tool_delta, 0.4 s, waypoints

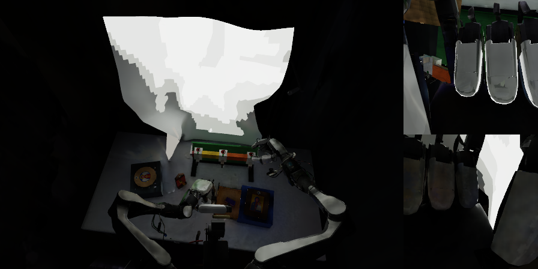R 241 1051 603, -99 0 11, -11 5 -99, 43, tips 43 106 70, 46 38 77, 26 76 7, 41 75 -8, 54 72 -21. L 40 1252 446, 86 49 -17, 20 -1 98, 24, tips 47 -95 66, 45 -45 70, 25 -71 7, 30 -78 -18, 50 -69 -22. Camera 1288, -1 83 56, 100 2 0

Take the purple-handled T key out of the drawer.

R485579479500500500506t500500500i500501500 L485496463500506498507t500500500i500500500r500500500
